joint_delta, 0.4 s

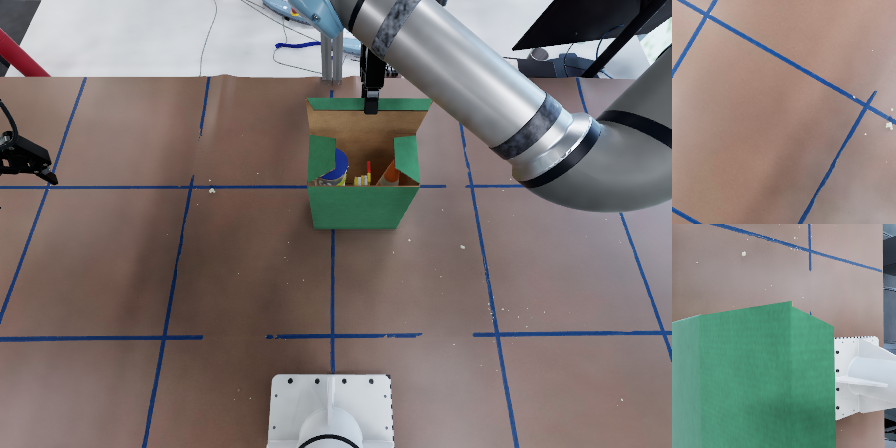R joints 57 -9 56 -156 143 100, 562 -75 370, -60 1 -80, -80 2 60, 55. L joints -69 -97 -131 -63 -132 -59, 427 491 326, 1 0 -100, 48 -88 0, 88. Camera 188 -8 796, 35 -1 -94, -2 -100 1

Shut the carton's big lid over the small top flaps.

R494492499514503506499 L500500500500500500499
